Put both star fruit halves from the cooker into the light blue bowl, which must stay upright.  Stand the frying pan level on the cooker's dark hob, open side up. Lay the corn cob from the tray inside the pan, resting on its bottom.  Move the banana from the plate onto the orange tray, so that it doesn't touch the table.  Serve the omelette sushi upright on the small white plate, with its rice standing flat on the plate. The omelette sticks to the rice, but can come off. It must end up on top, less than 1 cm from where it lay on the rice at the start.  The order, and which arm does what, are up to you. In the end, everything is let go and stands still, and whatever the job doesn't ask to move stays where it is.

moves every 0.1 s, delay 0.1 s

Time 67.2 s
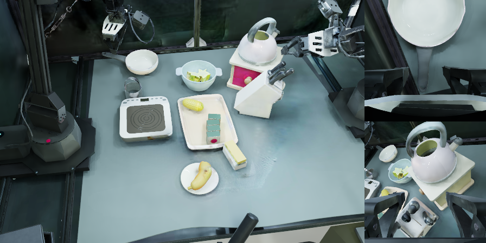C547 R579650460440557556420463453063 L446682507500600501515499599051

hold
L501508497
L501516495
L501522494
L500525494498499500500
L500522495
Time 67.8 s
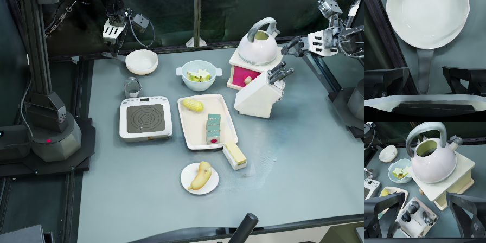C547 R579650460440557556420463453063 L446687507501600502515498599051

L501518495
L500513497
L501510498
L500506497
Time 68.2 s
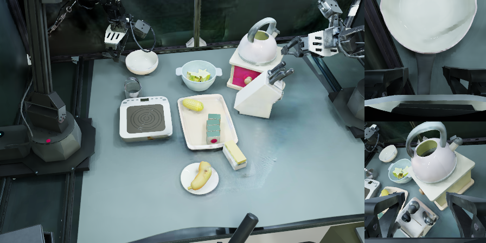C547 R579650460440557556420463453063 L446691507501600500515499599051

L500503498
L500502498
L500501498
L500501498
L500501498
L500501498
L500501498
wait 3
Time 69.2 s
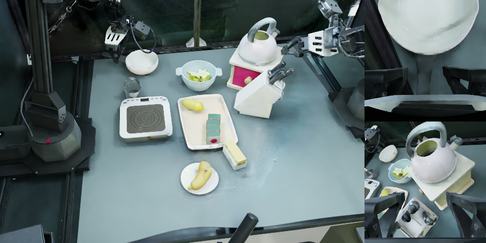C547 R579650460440557556420463453063 L446692506500600500515500599051

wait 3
L500500500500501500460
L500500500500501500460
L500500499500500500463
L500500500500500500474
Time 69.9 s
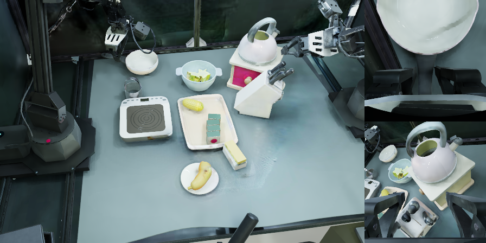C547 R579650460440557556420463453063 L446692506500600500515500599026

L500500500500500500474
L500500500500500500474
L500490501
L501479502500501500490
L501459498501503500490
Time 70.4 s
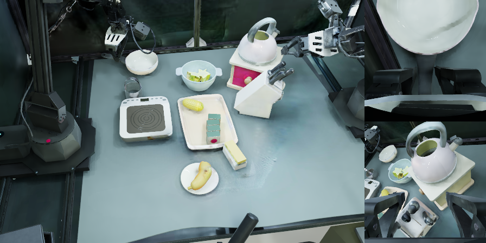C547 R579650460440557556420463453063 L446690505500600497515503599026

L503441496503504499490
L505433483503506499490
L507433470503506499490
L510446454502507499490
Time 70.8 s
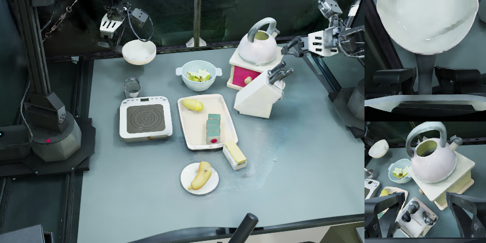C547 R579650460440557556420463453063 L446672500500600499519501598026

L510461441501507499490
L511478432501506500490
L511488429500505500490
L510497428500505500490
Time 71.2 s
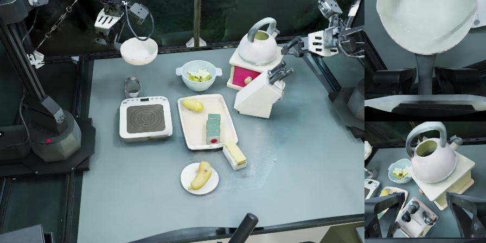C547 R579650460440557556420463453063 L450662478500600500527500596026

L509502428500504500490
L510511430500505500490
L510519432500506500490
L508529443500506500490
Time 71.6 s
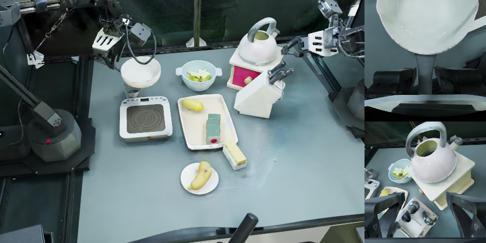C547 R579650460440557556420463453063 L454664452501600501531499595026

L507536453499506500490
L504533471499504501490
L502528482
L501517492
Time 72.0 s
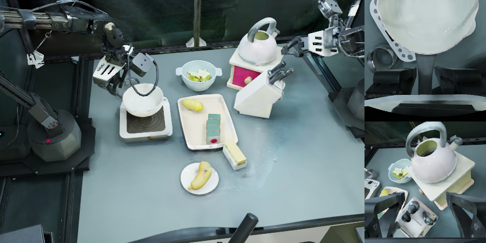C547 R579650460440557556420463453063 L456674440502600501537499593026

L501509497
L500505499
L500504500
L500504500
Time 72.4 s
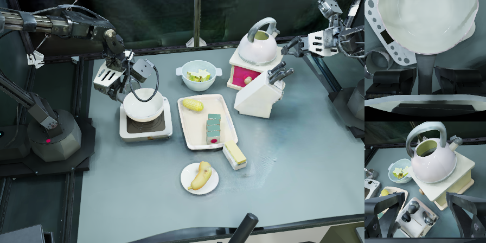C547 R579650460440557556420463453063 L456676439502600501536499593026

L500503500
L500502500
hold
hold
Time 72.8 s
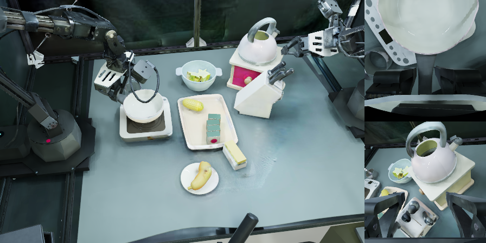C547 R579650460440557556420463453063 L456677439500600500536500593026

hold
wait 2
L499506501
L498513501
L499516501500501499490
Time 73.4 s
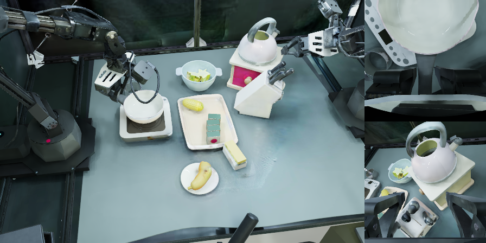C547 R579650460440557556420463453063 L456678439501600500537500593026

L498516501
L499511501
L499508501
L499505501
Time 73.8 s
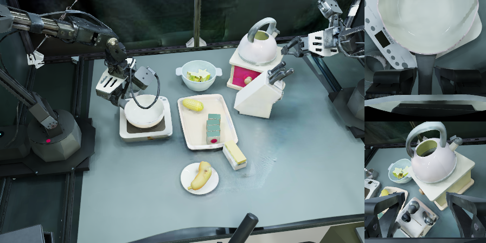C547 R579650460440557556420463453063 L457682439501600500538499593026

L498503501
L498502501
L497501501
L497501500
L497501500
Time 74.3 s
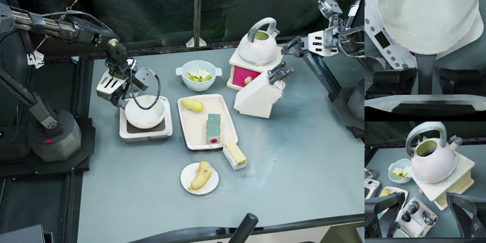C547 R579650460440557556420463453063 L456683439501600500538499593026

L498501500
hold
hold
hold
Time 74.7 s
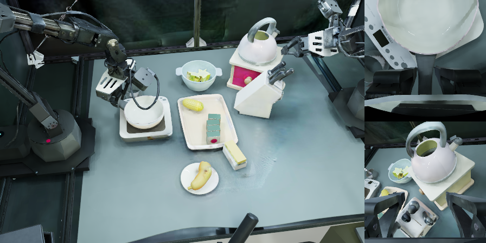C547 R579650460440557556420463453063 L456683439501600500537500593026

hold
L501499501501500500518
L500500500501500500518
L500500500500500500515
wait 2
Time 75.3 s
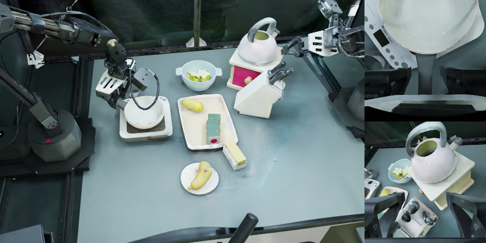C547 R579650460440557556420463453063 L456683440501600500538500593042

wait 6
L502489501
L503479502
L515464504501500500506
L527454505501500499506
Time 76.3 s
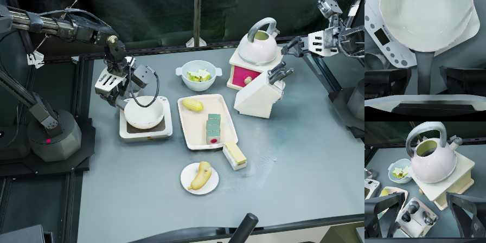C547 R579650460440557556420463453063 L458675440500600499536501593046

L547464508
L562479511
L571497512
L573507512
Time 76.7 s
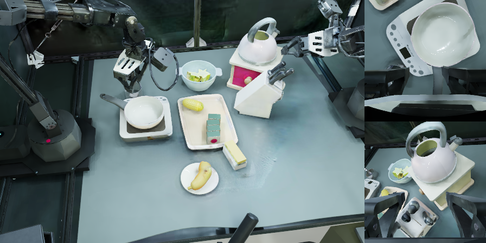C547 R579650460440557556420463453063 L478670444500600500536500593047

L573514512
L573516513
L567517512
L562518510
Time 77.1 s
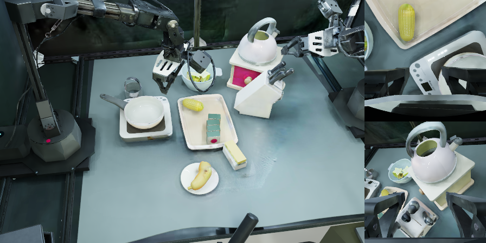C547 R579650460440557556420463453063 L501677448499600499537501593047

L547514507
L534511505
L519504503
L511498501
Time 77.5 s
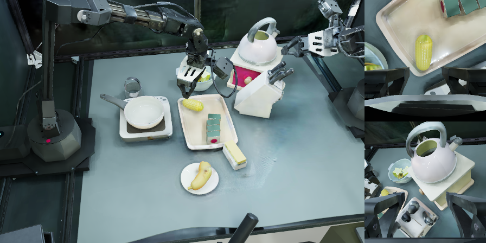C547 R579650460440557556420463453063 L510683450499600499537501593047

L507494500501501497500
L506494499
L506494500
L506493499
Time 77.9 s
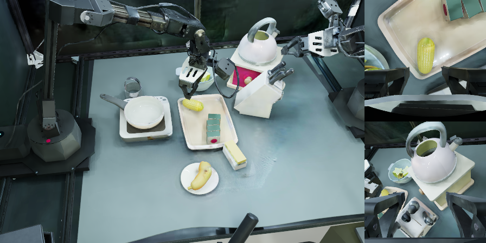C547 R579650460440557556420463453063 L510683450499600499537501593047

L505494500
L503496500
L502496500
L501496501
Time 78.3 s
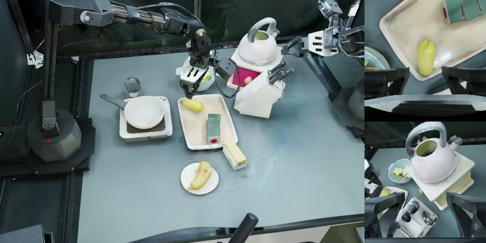C547 R579650460440557556420463453063 L511682450501600500537500593047

L500497500
L500498500
L500498500
hold
hold
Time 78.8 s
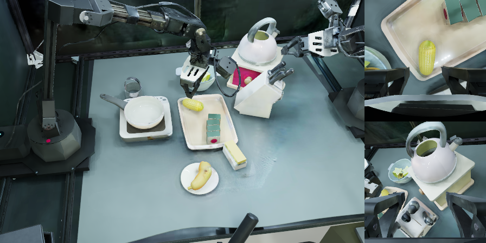C547 R579650460440557556420463453063 L512681450501600500537499593047

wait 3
L497512499
L495523498
L495532498
L495537498
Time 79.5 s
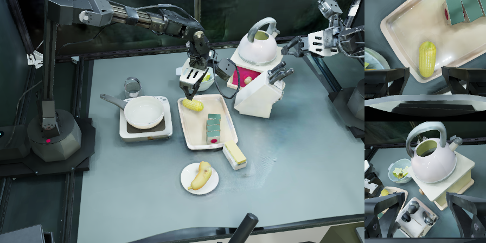C547 R579650460440557556420463453063 L512685450504600501537498593047

L496536499500500503500
L496531499499500503500
L498523499499500503500
L499518499499500503500
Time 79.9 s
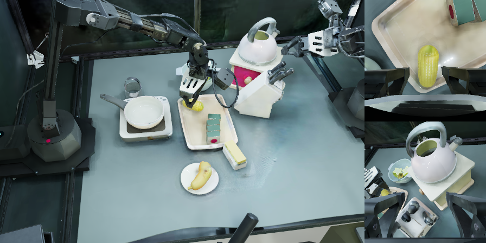C547 R579650460440557556420463453063 L512693450503600501538498593047

L498513499499500503500
L498509499
L498507500
L498507500
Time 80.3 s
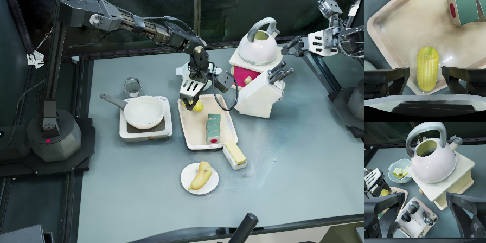C547 R579650460440557556420463453063 L512694450502600501538498593047

L498507500
L499505500
L499503500
hold
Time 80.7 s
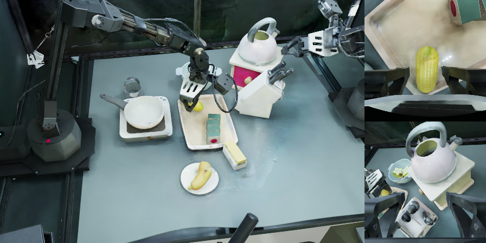C547 R579650460440557556420463453063 L511696450501600501538499593047

hold
hold
L501500500500500500460
L500500501500500500460
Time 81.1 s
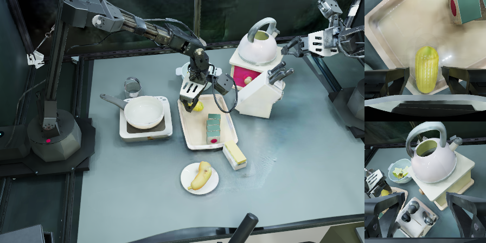C547 R579650460440557556420463453063 L511696450501600501538499592034

L501500500500500500465
L500500500500500500470
L500500500500500500470
L500500500500500500470
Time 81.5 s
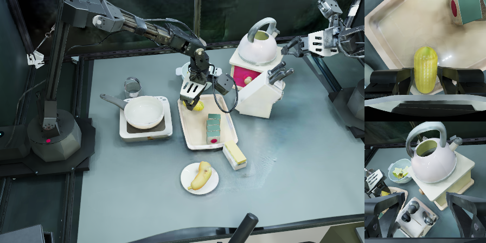C547 R579650460440557556420463453063 L511696450501600501538499592031

L501489500
L501479501500502500490
L495460498500506499490
L489443494500510498490
L472441486501512498490
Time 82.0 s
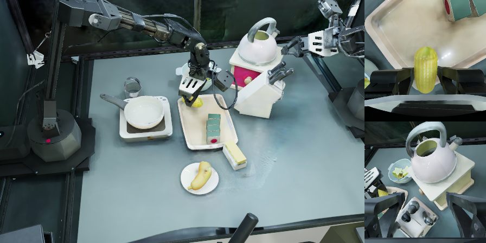C547 R579650460440557556420463453063 L509687449499600500544501590031

L457448477501513498490
L442469469500512499490
L435486466500511500490
L437501467499510501490
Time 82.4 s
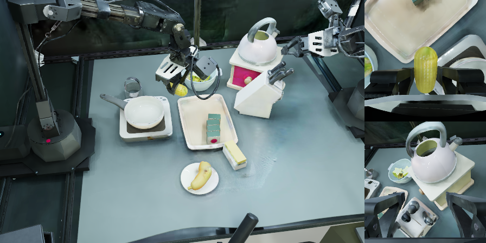C547 R579650460440557556420463453063 L490673439501600501557499582031

L442508470500510501490
L456513477500509501490
L469516484500508501490
L483513492499505501490
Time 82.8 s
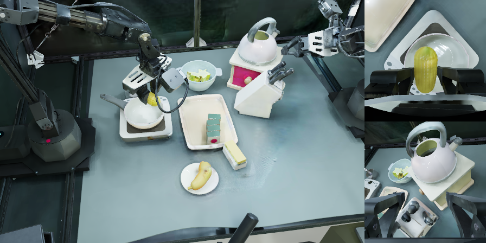C547 R579650460440557556420463453063 L478675432502600501565498576031

L491508496
L495505498
L495504498
L496504498
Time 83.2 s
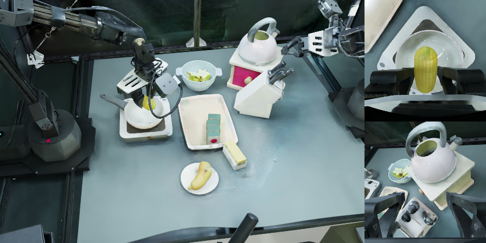C547 R579650460440557556420463453063 L476676432502600501566499575031

L496504498
L497503499
L498502499
hold
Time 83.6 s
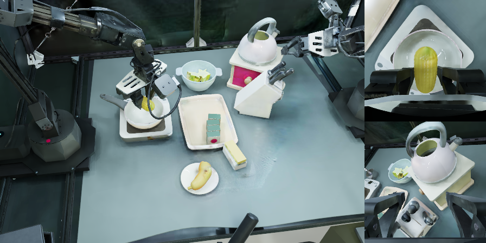C547 R579650460440557556420463453063 L475677431501600500566499575031

hold
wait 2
L499508500
L498516500
L498521500
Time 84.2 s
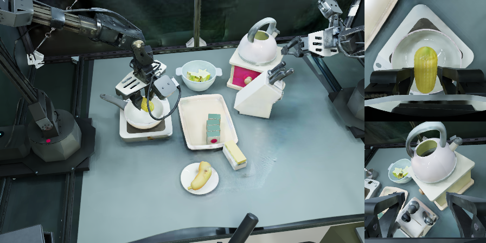C547 R579650460440557556420463453063 L475679431501600500567499575031

L499523500
L499520500
L500516501
L500511501
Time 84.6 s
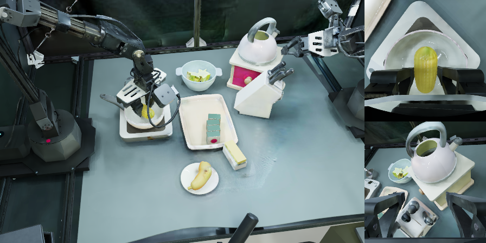C547 R579650460440557556420463453063 L475685431501600500567499575031

L500507501
L500504501
L499503501
L499502500
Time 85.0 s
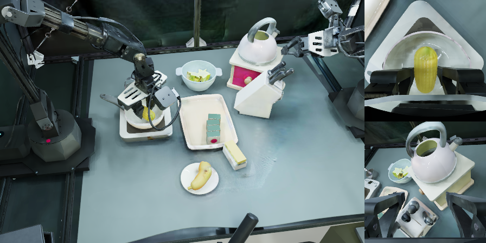C547 R579650460440557556420463453063 L475687431501600500567499575031

L499502500
L499502500
hold
hold
hold
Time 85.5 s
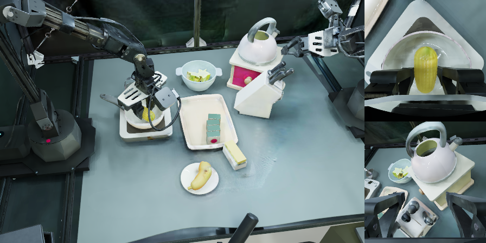C547 R579650460440557556420463453063 L475687431501600500567500575031

hold
L499500500500500500514
L500500500500500500513
L500500500500500500511
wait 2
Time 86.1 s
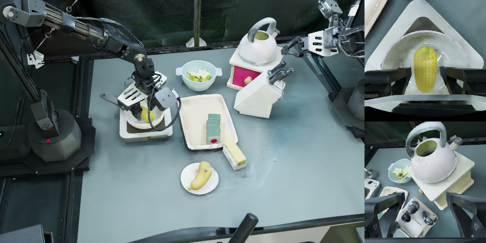C547 R579650460440557556420463453063 L475687431501600500567500575042

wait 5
L501491501500503500500
L503482501500506500500
L510469493501518499509
L517461486501528497509
L530465468500535497506
